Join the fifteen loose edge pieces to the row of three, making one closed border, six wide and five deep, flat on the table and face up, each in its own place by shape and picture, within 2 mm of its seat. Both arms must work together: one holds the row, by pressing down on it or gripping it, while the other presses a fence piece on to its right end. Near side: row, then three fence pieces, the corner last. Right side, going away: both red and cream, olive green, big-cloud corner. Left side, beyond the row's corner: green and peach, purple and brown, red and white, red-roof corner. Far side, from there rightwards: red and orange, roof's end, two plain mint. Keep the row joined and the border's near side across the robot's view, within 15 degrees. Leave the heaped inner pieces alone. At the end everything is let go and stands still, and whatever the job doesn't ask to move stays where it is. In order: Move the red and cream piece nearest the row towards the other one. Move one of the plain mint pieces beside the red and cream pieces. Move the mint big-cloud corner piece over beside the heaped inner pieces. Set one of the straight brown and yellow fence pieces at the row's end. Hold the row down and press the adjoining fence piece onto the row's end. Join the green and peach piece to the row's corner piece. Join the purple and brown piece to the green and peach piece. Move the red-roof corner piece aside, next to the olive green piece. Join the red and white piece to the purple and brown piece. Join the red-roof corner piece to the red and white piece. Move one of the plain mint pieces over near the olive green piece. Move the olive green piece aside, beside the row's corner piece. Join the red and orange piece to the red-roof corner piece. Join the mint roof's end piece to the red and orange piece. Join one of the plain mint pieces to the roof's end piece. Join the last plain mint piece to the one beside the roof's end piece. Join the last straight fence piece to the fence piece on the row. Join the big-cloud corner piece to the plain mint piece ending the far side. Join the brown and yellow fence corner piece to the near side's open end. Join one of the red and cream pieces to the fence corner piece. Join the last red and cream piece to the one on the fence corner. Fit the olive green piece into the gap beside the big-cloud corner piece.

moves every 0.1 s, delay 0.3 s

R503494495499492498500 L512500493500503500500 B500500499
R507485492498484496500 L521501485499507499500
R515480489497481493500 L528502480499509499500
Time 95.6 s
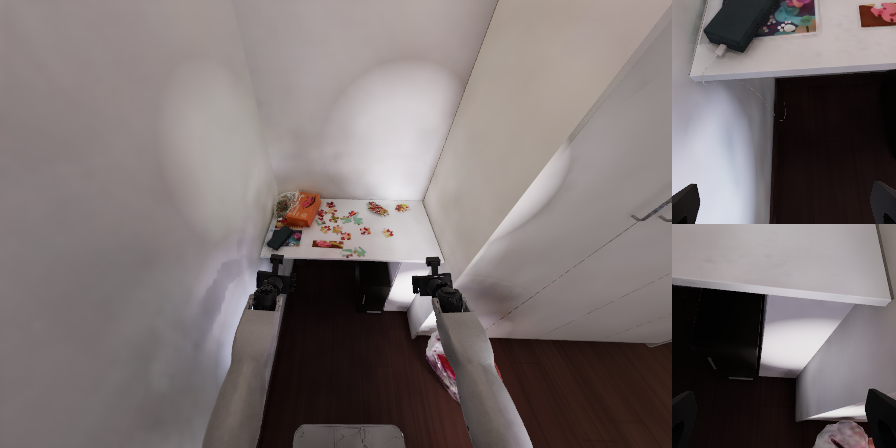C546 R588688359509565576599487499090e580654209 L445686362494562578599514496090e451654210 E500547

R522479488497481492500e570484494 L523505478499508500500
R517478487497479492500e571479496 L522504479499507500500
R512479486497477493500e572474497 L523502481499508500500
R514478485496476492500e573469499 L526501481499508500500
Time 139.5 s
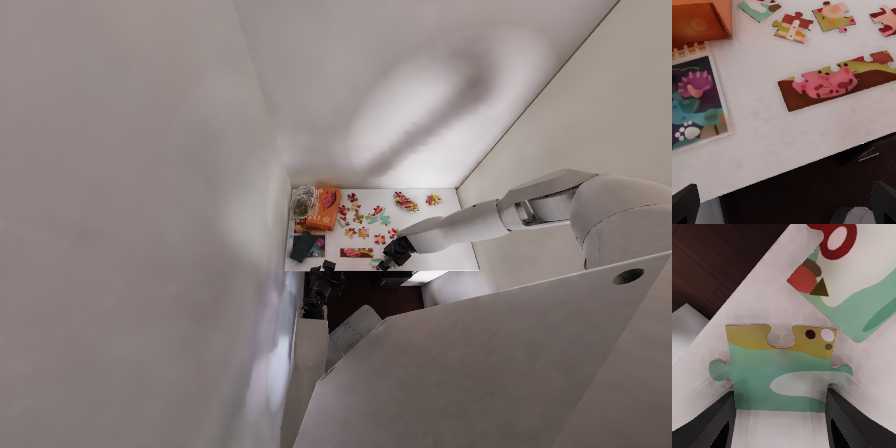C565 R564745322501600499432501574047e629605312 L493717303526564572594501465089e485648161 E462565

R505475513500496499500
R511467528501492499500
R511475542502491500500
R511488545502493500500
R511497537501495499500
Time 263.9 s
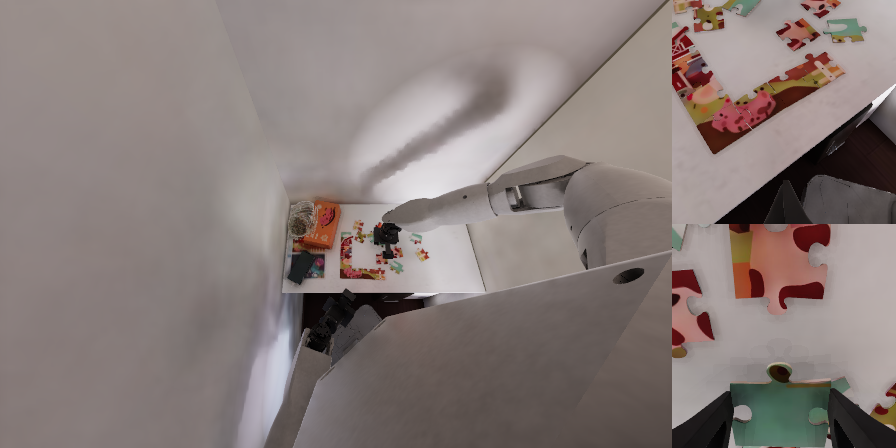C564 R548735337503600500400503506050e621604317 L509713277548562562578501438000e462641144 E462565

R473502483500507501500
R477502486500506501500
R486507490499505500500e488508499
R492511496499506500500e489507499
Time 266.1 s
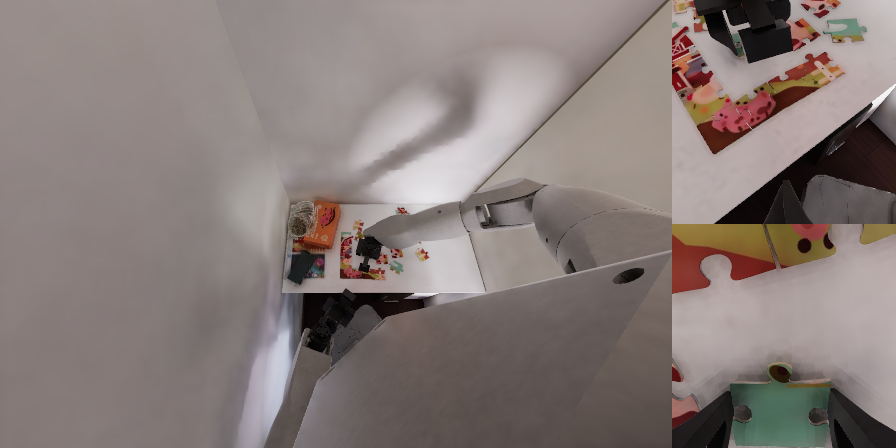C564 R533745327502600500405502531050e610617313 L509713277548562562578501438000e462641144 E462565

R500499500500500500507
R501493499
R503487498
R500476510500501500500
R499469525500503500500
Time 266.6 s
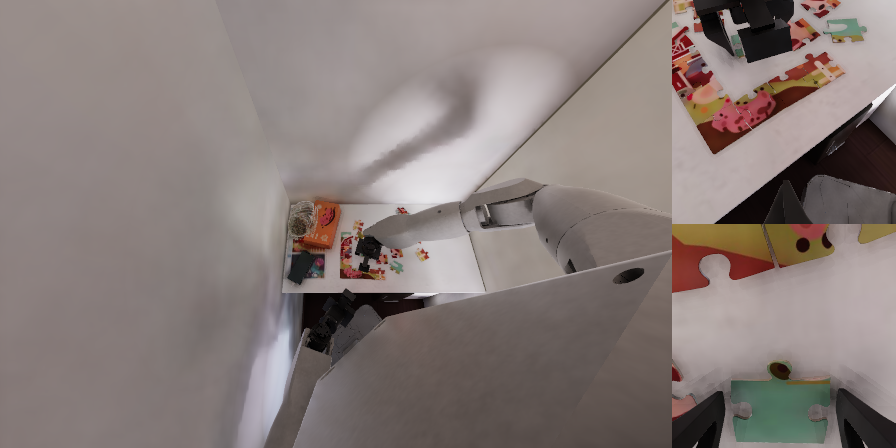C564 R533744326502600500405502531057e611616313 L509713277548562562578501438000e462641144 E462565

R495477537501503500500
R491488542502502501500
R493497533501502500500
R495499514
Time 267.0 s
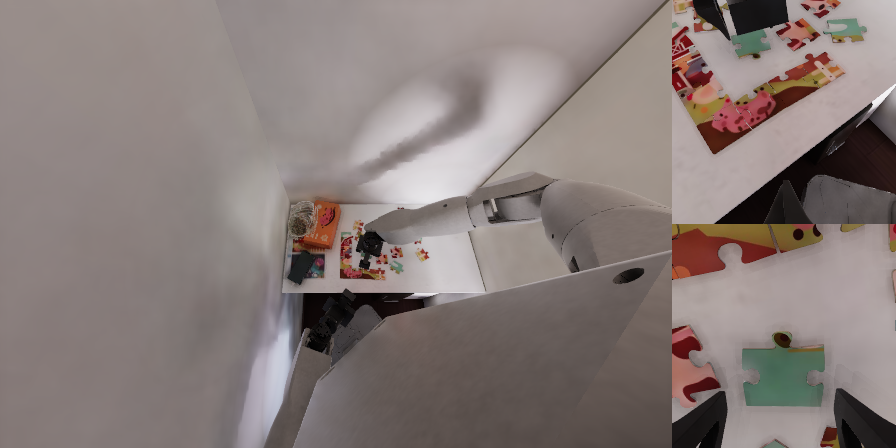C564 R533736333502600499406502534057e612613315 L509713277548562562578501438000e462641144 E462565

R496506506499501500500
R497511505
R495512508500501500500
R494509506
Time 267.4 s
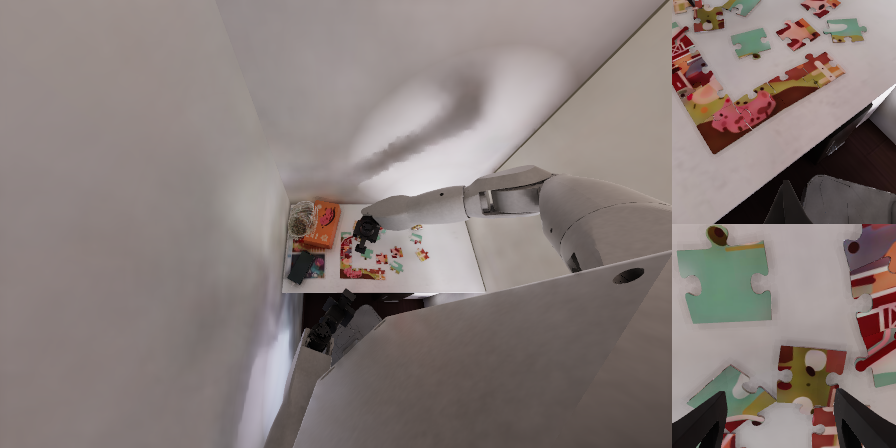C564 R530735343501600500407501536057e609612317 L509713277548562562578501438000e462641144 E462565

R496505503
R497503503500501500500
R497504504
R496505504
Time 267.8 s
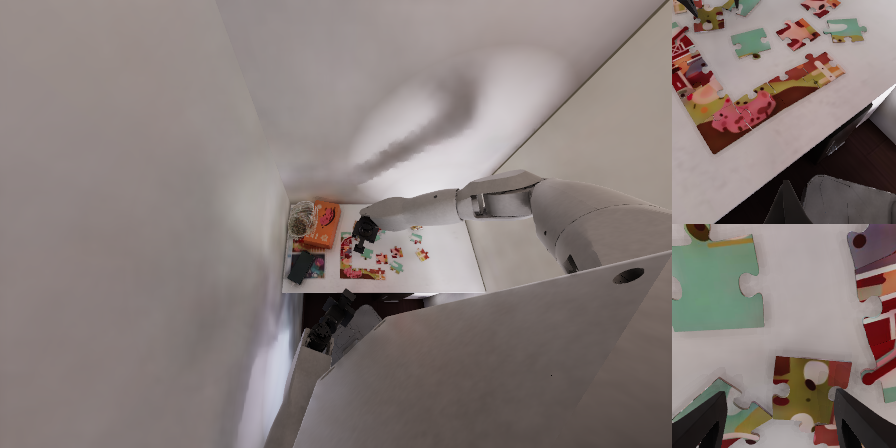C564 R529739345502600500407502537057e606615317 L509713277548562562578501438000e462641144 E462565

R494505503500501500500
R494505503
R496503502
R498500501
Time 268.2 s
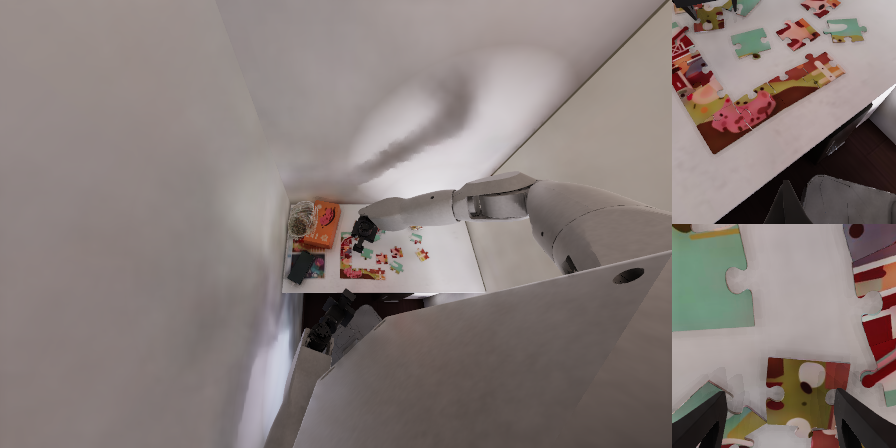C564 R529742346503600500408502539057e604616316 L509713277548562562578501438000e462641144 E462565

R498499501
hold
hold
hold
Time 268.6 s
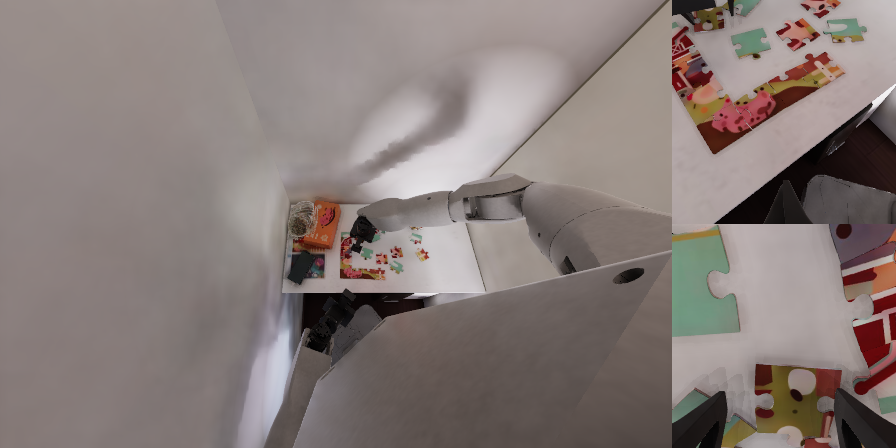C564 R528743346503600500408502539057e602617316 L509713277548562562578501438000e462641144 E462565

hold
R499501502
R498504504
R497505504
R497503501
hold
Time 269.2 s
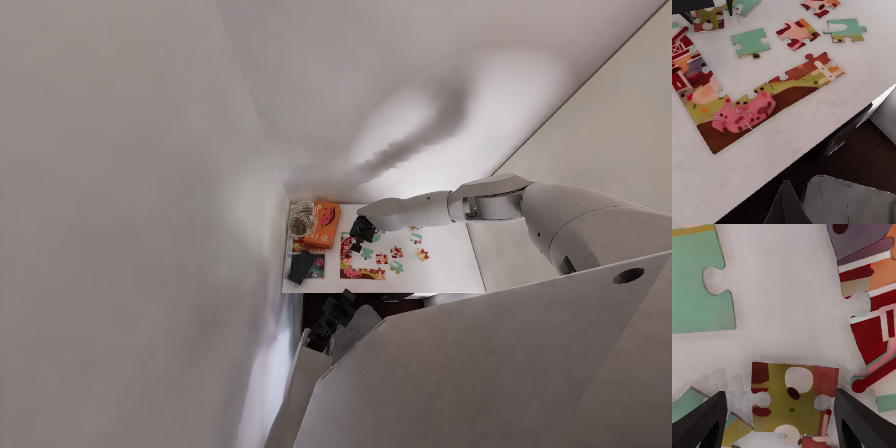C564 R528743348503600500408502539057e602617316 L509713277548562562578501438000e462641144 E462565

hold
hold
hold
R502501499
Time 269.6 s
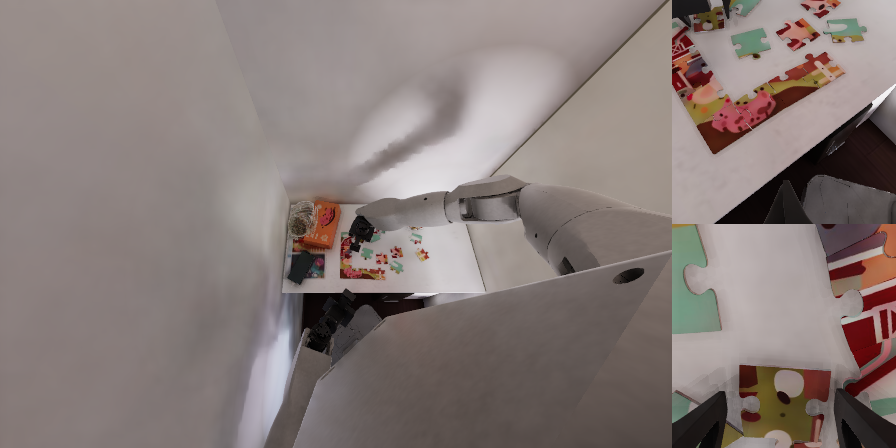C564 R527744348502600500408502539057e600618316 L509713277548562562578501438000e462641144 E462565

R503504497
R504505496
R503504496
R501502497
R501502497
R501501498
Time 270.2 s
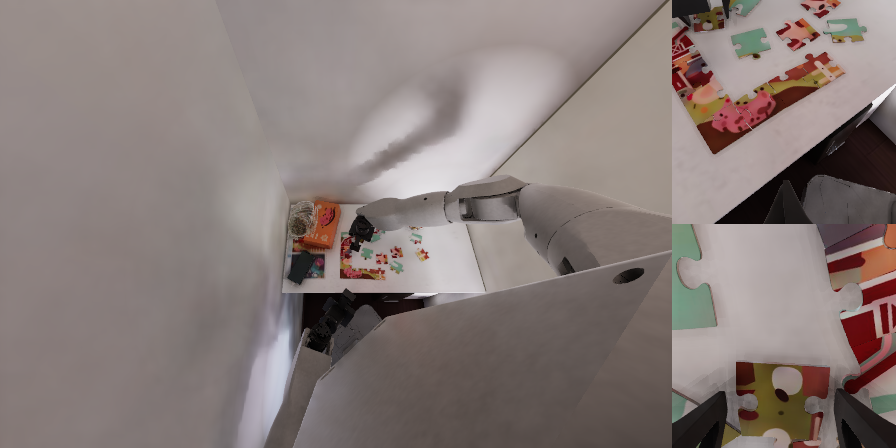C564 R527745348502600500408501540057e600618316 L509713277548562562578501438000e462641144 E462565

R501501498
R501500498
R501500498
R501500498
R501500498
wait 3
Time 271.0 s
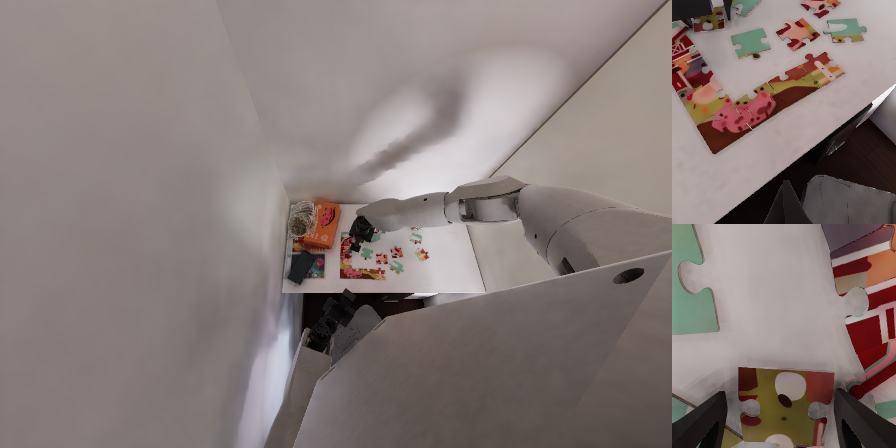C564 R527745348502600500408502539057e600618316 L509713277548562562578501438000e462641144 E462565

hold
R500499500500501500495
R500500500500501500495
R500500500500500501492
R499499500500500501492
R499499500500500501492
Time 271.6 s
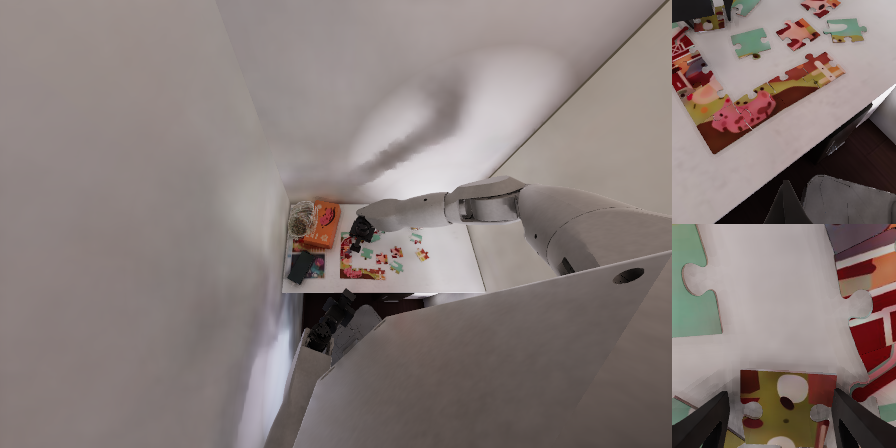C564 R528745348502600500408502539052e600618316 L509713277548562562578501438000e462641144 E462565

R498500500500500501492
R498500501500501501495
R498499501500500501495
R498500500501500501506
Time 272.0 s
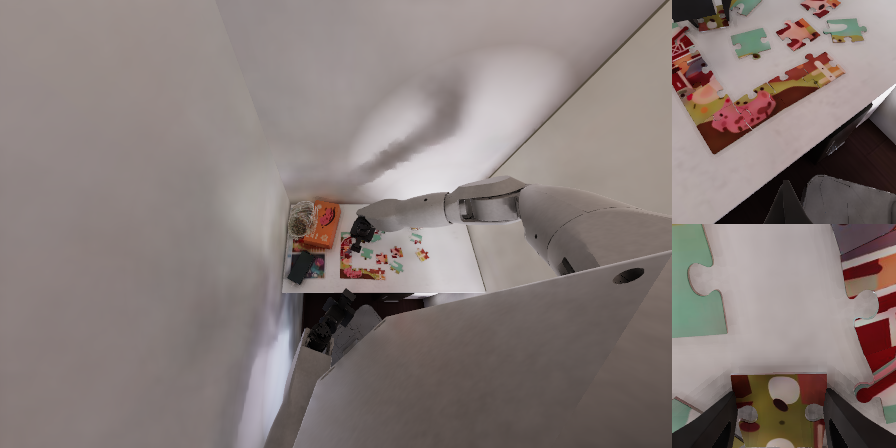C564 R528745348502600500408502539045e600618316 L509713277548562562578501438000e462641144 E462565

hold
R500493501
R502487501
R496479488499495499500
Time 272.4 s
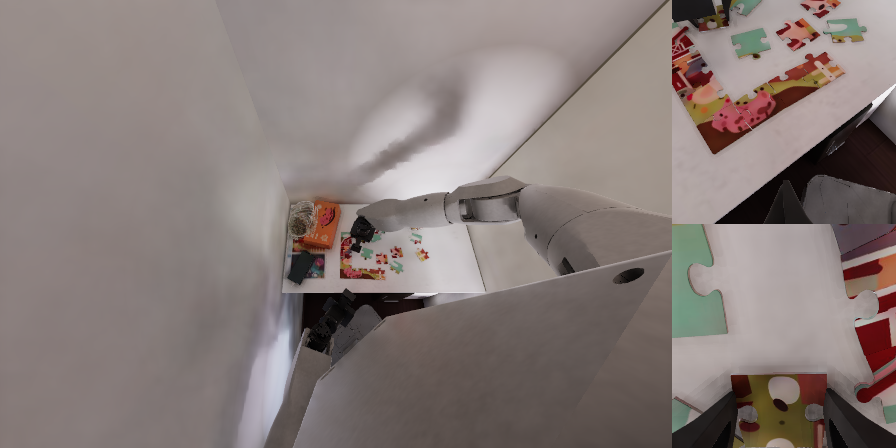C564 R528745348502600500408502539045e601618316 L509713277548562562578501438000e462641144 E462565

R490473478500490499500
R482478471500488500500
R479486471500490500500
R479490472500491500500
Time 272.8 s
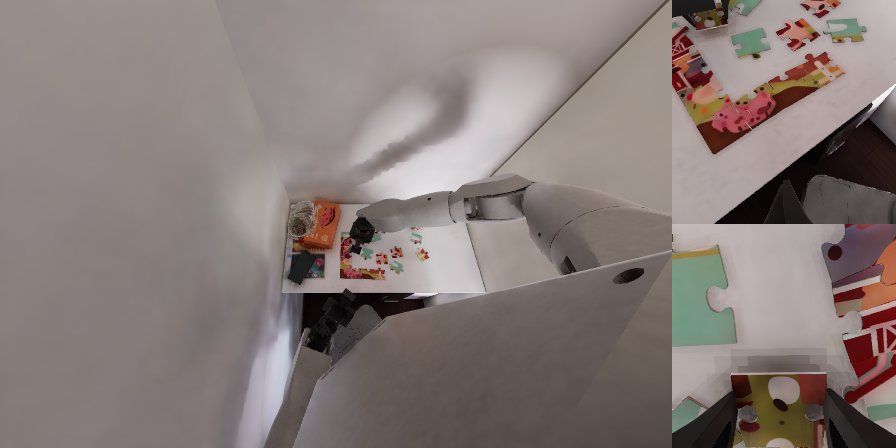C564 R526740342501600500406501533045e603617316 L509713277548562562578501438000e462641144 E462565

R480493471500491500500
R479494470500491500500
R480495471500491500500
R479496470500491500500
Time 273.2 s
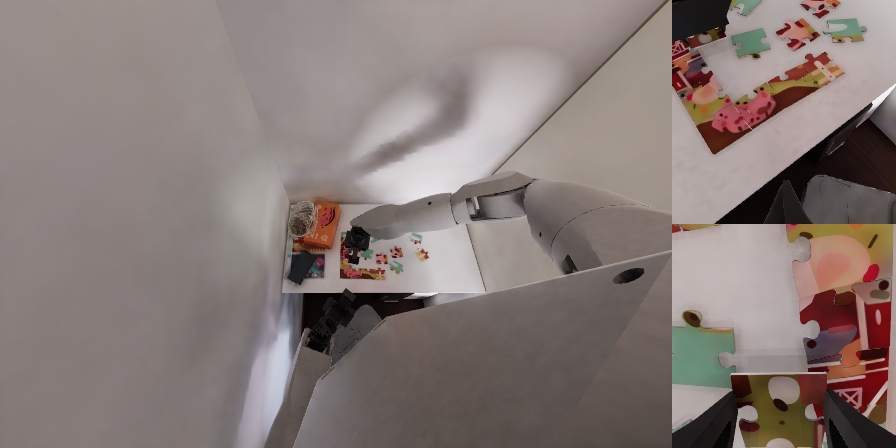C564 R518736330501600500402501519045e603616317 L509713277548562562578501438000e462641144 E462565

R478497470500491500500
R478497470500491500500e482504502
R478497469500491500500e481504502
R477495473500491500500
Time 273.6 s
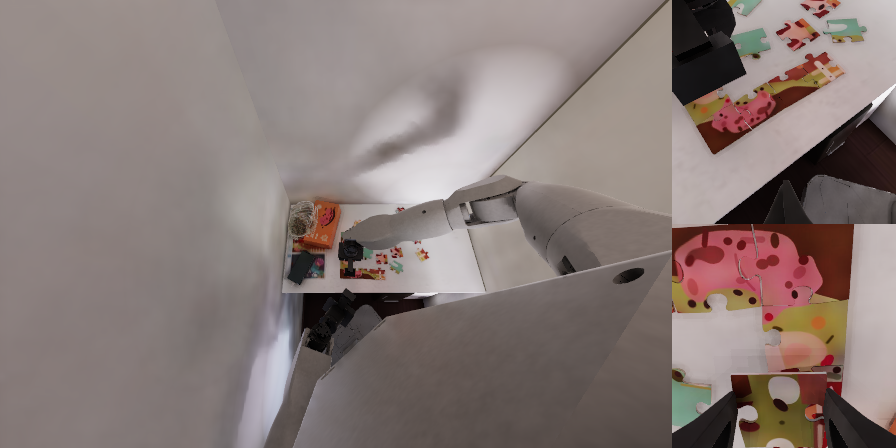C564 R511735318501600500400501506045e598619316 L509713277548562562578501438000e462641144 E462565

R477496474500492500500
R477498473501491500500
R486499482500494500500
R494498493
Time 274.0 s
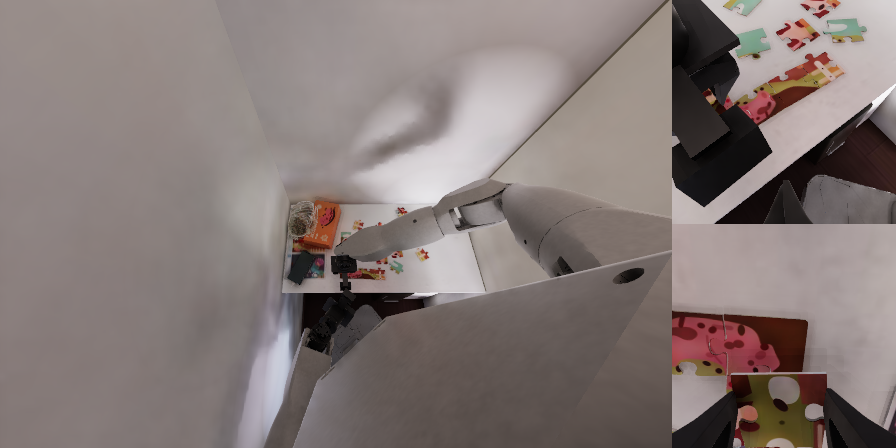C564 R503735306501600500400501494045e592621316 L509713277548562562578501438000e462641144 E462565

hold
R504499503
R503499503
R502499502
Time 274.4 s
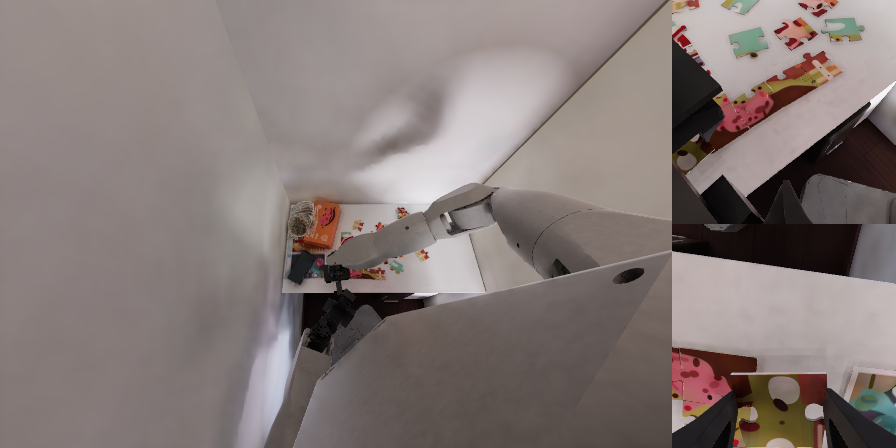C564 R498735300500600500401500488045e588623315 L510713277549562561578501437000e462641144 E462565

hold
hold
hold
L500488489
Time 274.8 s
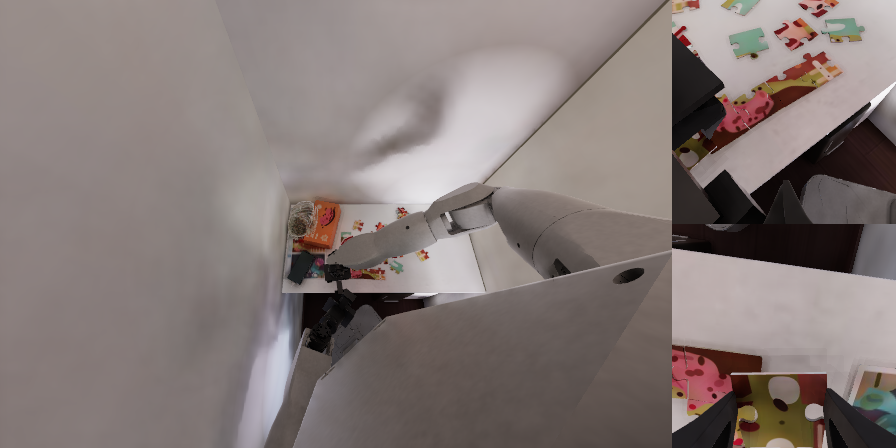C564 R498735300501600500401501488045e588623315 L510713277549562561578501437000e462640142 E462565

L501477477
L501471470
L502476464
L502486477
L502495491
hold
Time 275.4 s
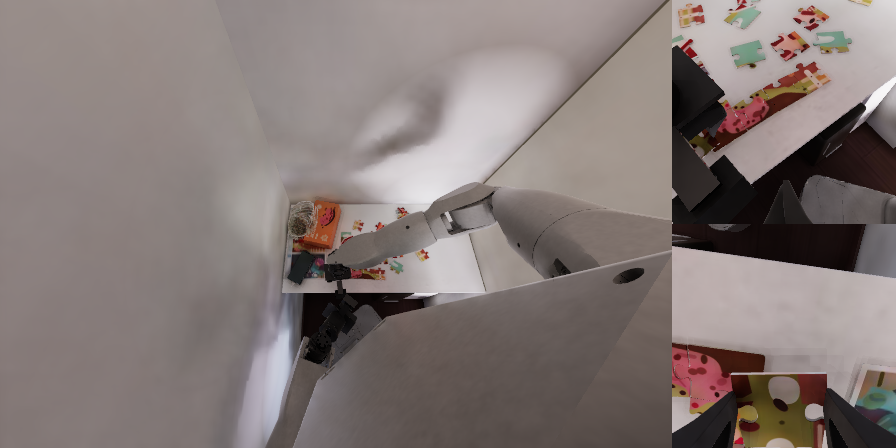C564 R499735301501600500401501488045e588623315 L509703269548562562578502438000e460637136 E462565

L501499501
hold
R493500488500495500500
R488500479500491500500
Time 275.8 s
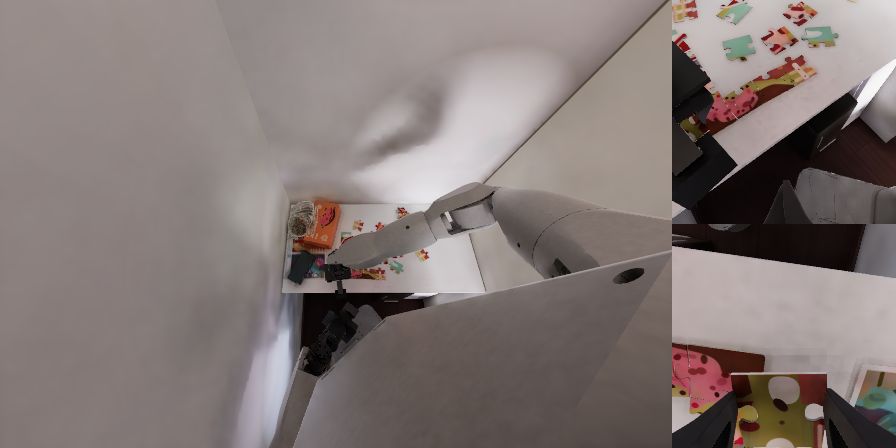C564 R499735301501600500401501488045e588623315 L510702266548562562578501438000e458635132 E462565

R488499480500492500500
R489505487500493501500
R494511496500493500500
R498514499500494499500
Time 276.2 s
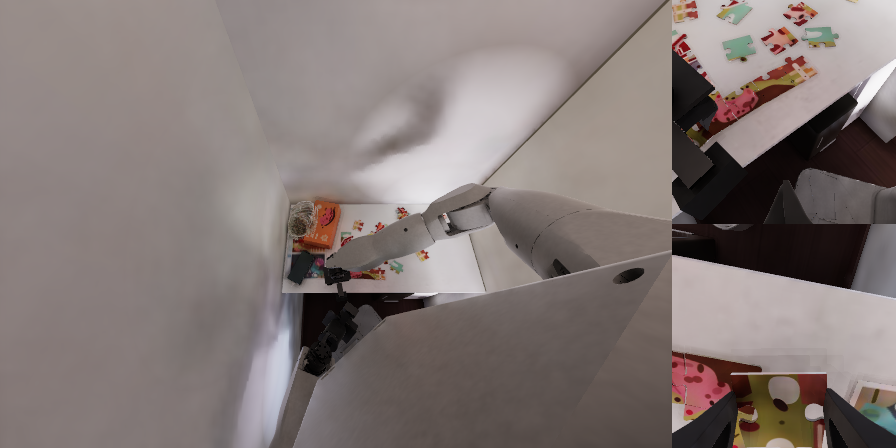C564 R497736295502600500402502481045e586624314 L510702266548562562578501438000e458635132 E462565

R499512499501495500500e496507492
R497506498501497501500e499506492
R498505496499497500500
R501507495499496499500
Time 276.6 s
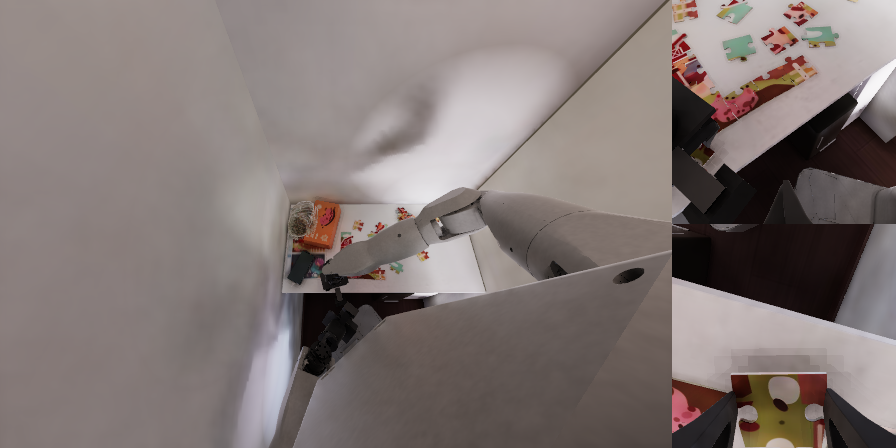C564 R495740296502600502404503472045e582626313 L510702266548562562578501438000e458635132 E462565

R500508498500496500500
R499507499500495500500
R499506499500495500500
R499504499500496500500e501504493
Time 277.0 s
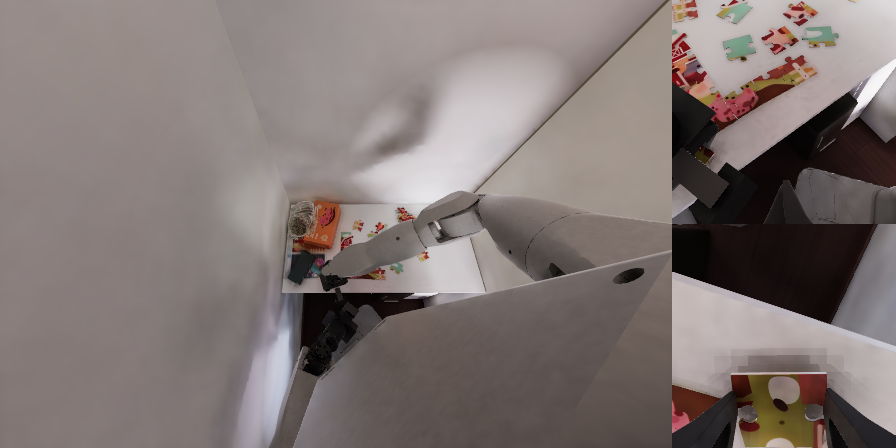C564 R495743295502600501405502468045e581627311 L510702266548562562578501438000e458635132 E462565

R498501500e502504494
hold
R503501497
R502501497
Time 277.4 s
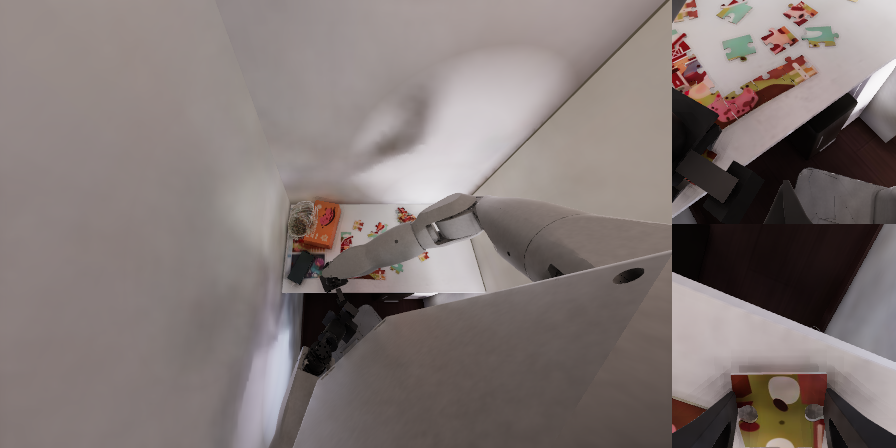C564 R494744296501600502407502463045e581628310 L510702266548562562578501438000e458635132 E462565

R501500498
hold
hold
hold
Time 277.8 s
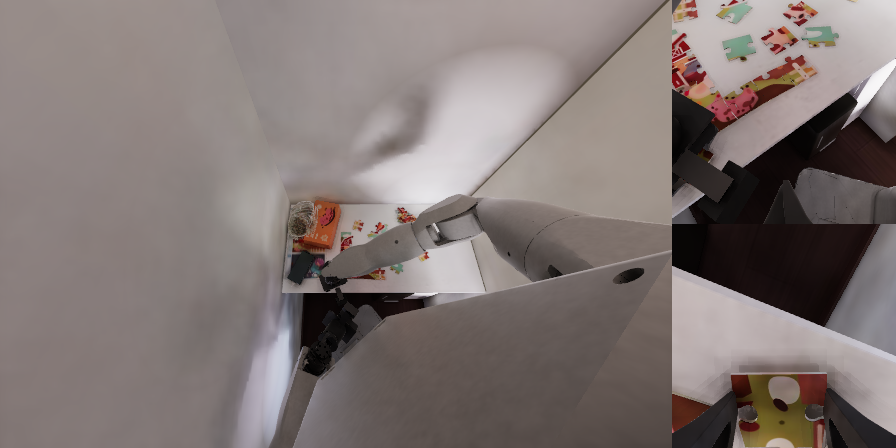C564 R494745295501600501407502463045e581629310 L510702266548562562578501438000e458635132 E462565

R500499499500500500524
R500499500500500500524
R500493500500500500514
R500487500
R503485506500504501500
R508488512500507500500
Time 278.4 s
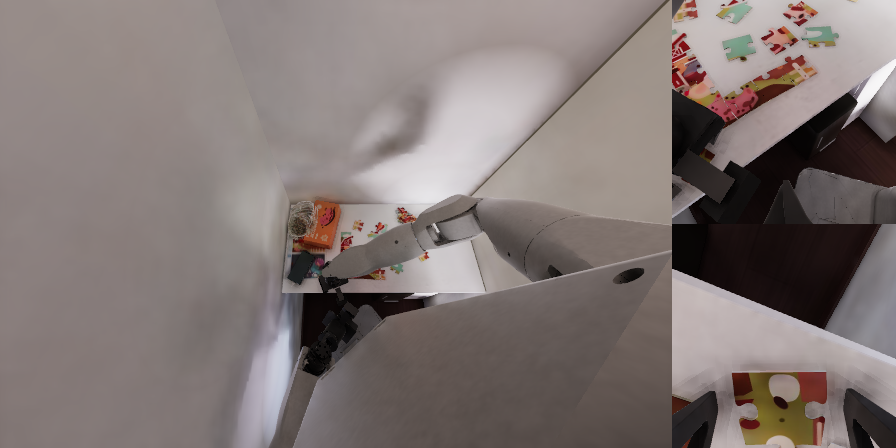C564 R495745295502600501407503462068e582628310 L510702266548562562578501438000e458635132 E462565

R510492517501507500500
R509494514501506500500
R506494508500505500500
R505495506500504500500
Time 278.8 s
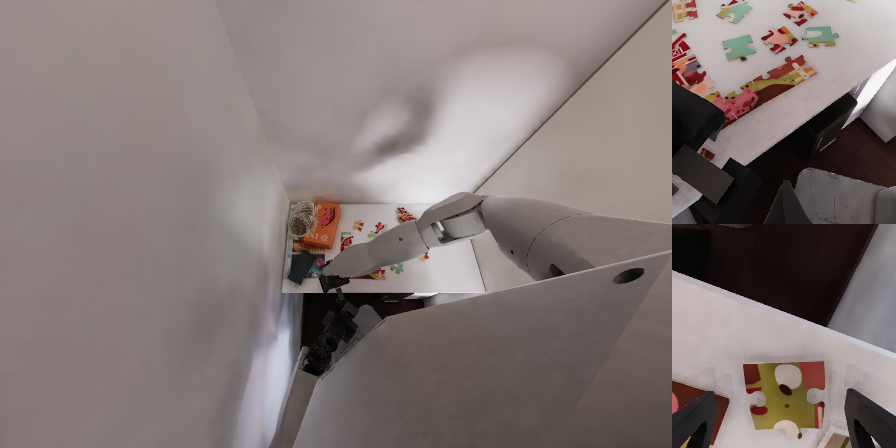C564 R497740297502600501405502468068e584627311 L510702266548562562578501438000e458635132 E462565

R504495507500503500500
R504494507500503501500
R504494508500504501500
R505496507501503500500
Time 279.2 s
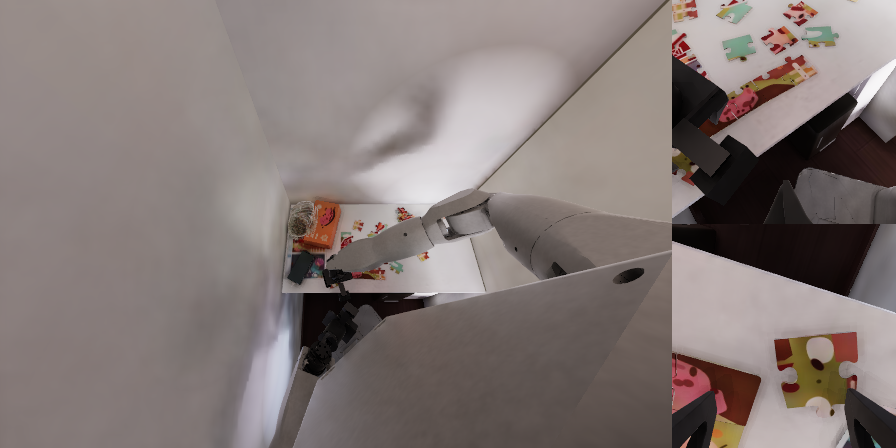C564 R499739299502600500404502472068e587626312 L510702266548562562578501438000e458635132 E462565

R502498504501522500500
R500498501501541500500
R502501497500548500500
R504503492500547500500
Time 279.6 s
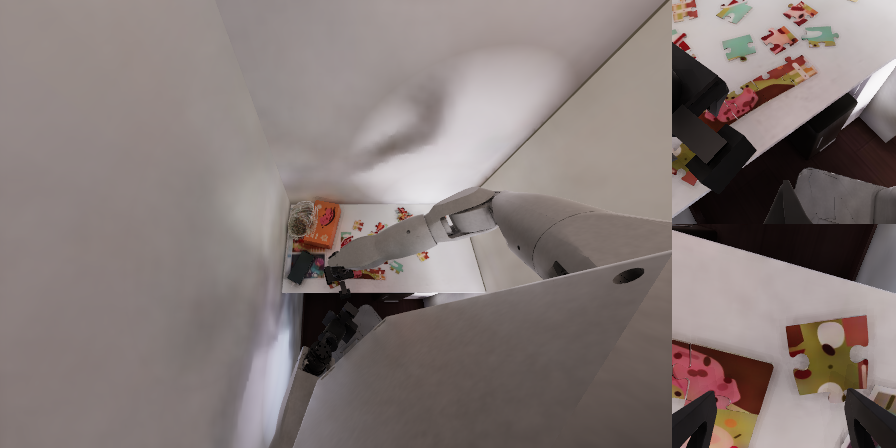C564 R500737302502600502401502487068e590626311 L510702266548562562578501438000e458635132 E462565

R505503490500547500500
R505503491500547500500
R503502492500548500500
R502502491499548500500
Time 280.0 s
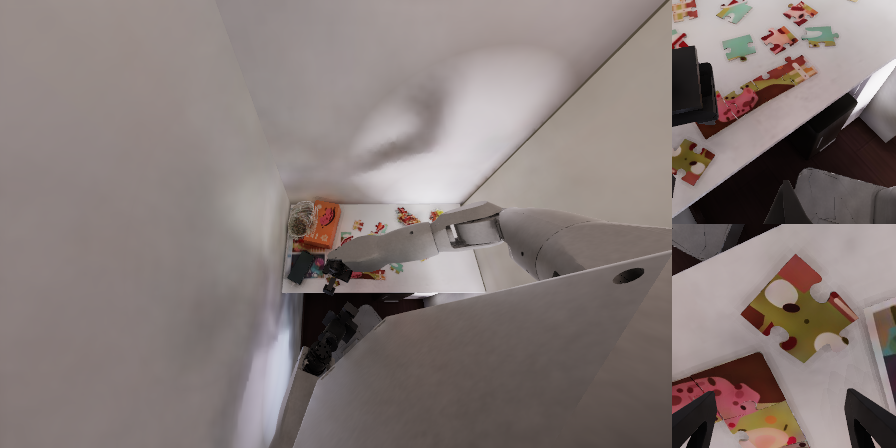C564 R500737303502600502417501555068e593632301 L510702266548562562578501438000e458635132 E462565

R503503489498528500500
R504504488498511499500e502506483
R503502491
R500498503
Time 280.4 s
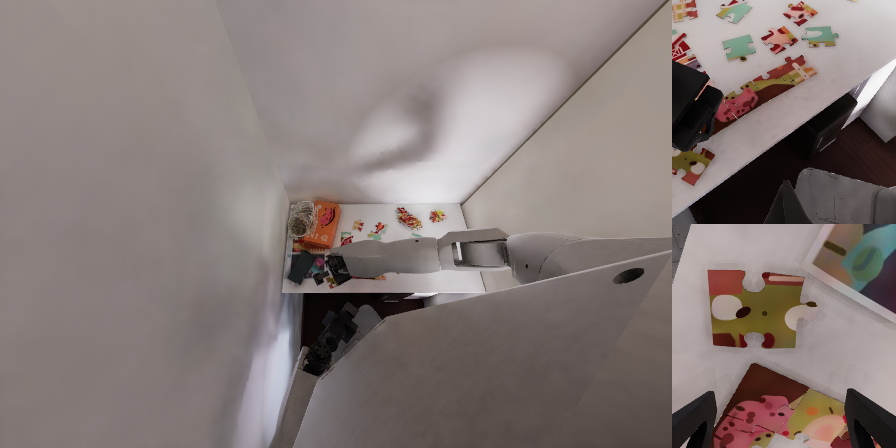C564 R499737303502600502461499592068e596638289 L510702266548562562578501438000e458635132 E462565

R499497506
R499497506
R499498505
R499498504
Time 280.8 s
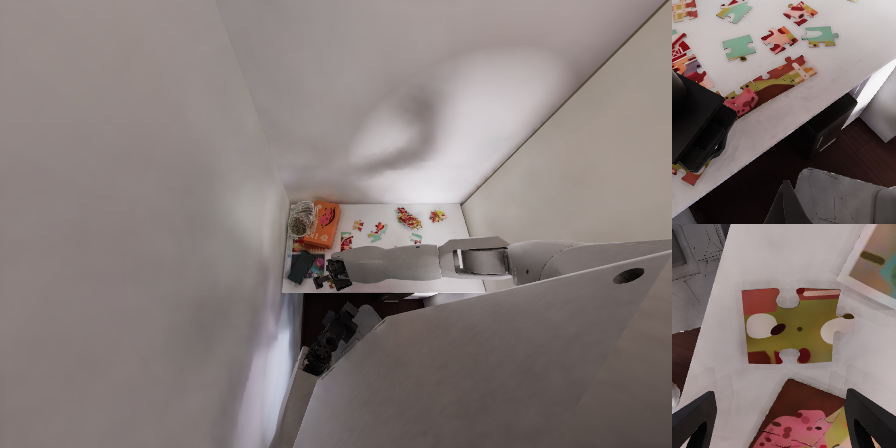C564 R500738298503600499461502592068e596639285 L510702266548562562578501438000e458635132 E462565

R500499502
hold
Re501496506
hold
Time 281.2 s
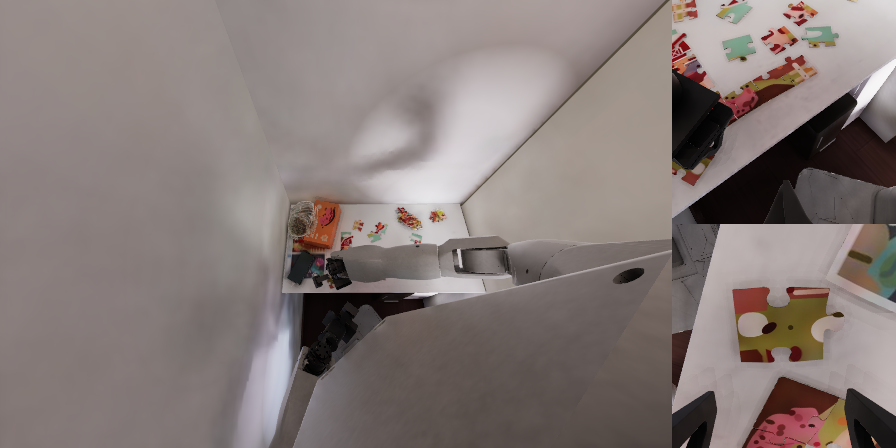C564 R499738299502600500462501592068e596639285 L510702266548562562578501438000e458635132 E462565

R501499502
hold
R500499498
hold
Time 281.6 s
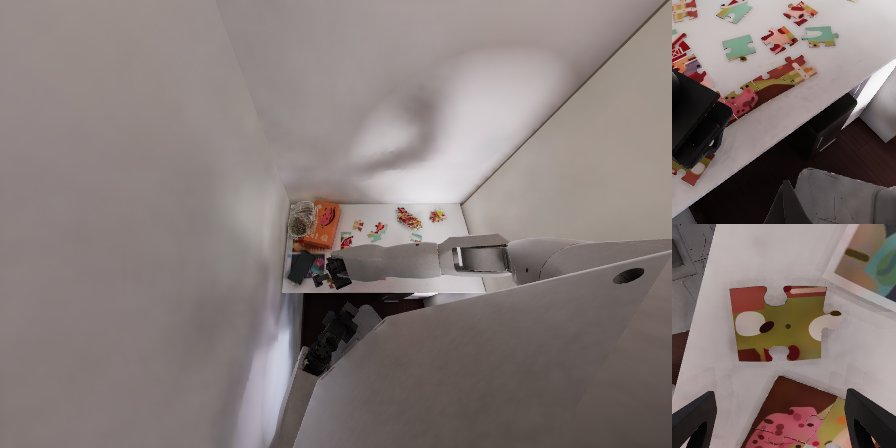C564 R499738300502600501462500593068e596639286 L510702266548562562578501438000e458635132 E462565

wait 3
R509496512500508500500
R517493523500515500500
R518496518500513500500e510511458
R514502496498527500500e476528387
R505505483498542500500
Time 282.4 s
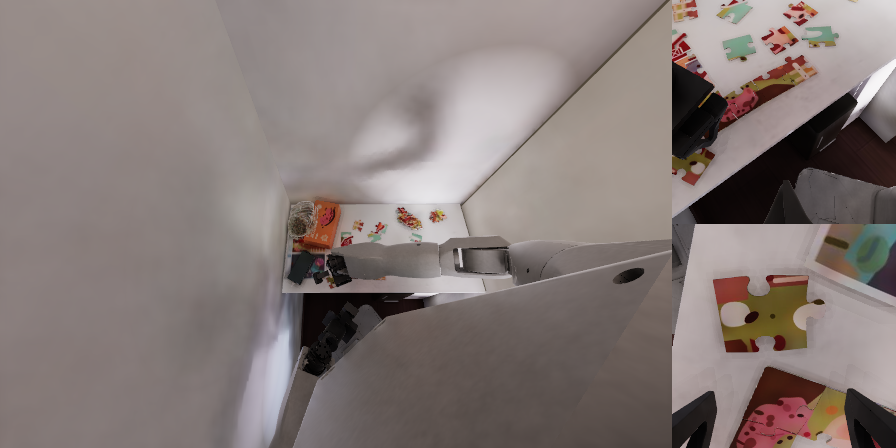C564 R500735308502600503470498595068e596640281 L510702266548562562578501438000e458635132 E462565

R498504478498558501500e376520309
R502504484498560501500e367510320
R513505490498556499500e379504340
R523509488497551497500e392499358
